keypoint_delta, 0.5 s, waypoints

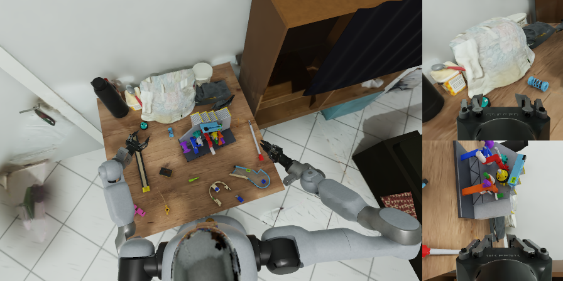R 243 1091 402, -63 28 73, -2 -94 34, 26. L -379 1165 486, 28 48 83, 87 25 -43, 63. Camera 1264, -1 93 36, 100 1 0

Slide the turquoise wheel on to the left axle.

R500500500500504499500496502 L453561545507486508484529488
